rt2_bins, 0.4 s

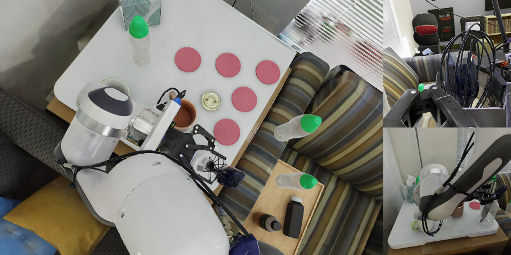R 465 65 219, -50 -87 -3, -86 50 -12, 61. Camera 456 216 852, 17 -15 -97, -2 -99 14

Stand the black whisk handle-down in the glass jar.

0 129 129 128 130 127 128 0
